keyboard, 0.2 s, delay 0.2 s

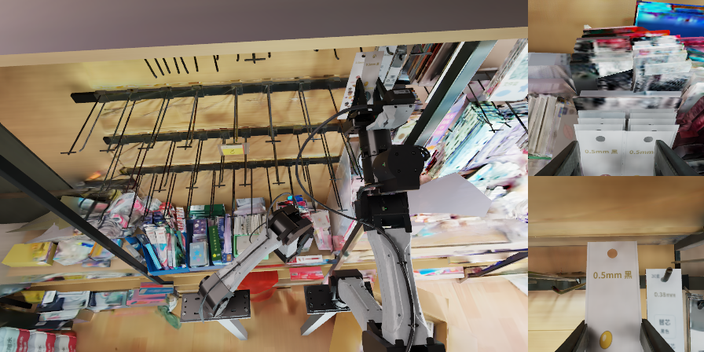R 195 350 449, -7 -47 88, 100 0 7, 33. L 79 1160 529, -7 51 86, 99 -3 10, 46. Camera 1420, -2 83 56, 100 2 0

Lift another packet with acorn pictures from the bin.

R> x5 L> f1 s1 x1
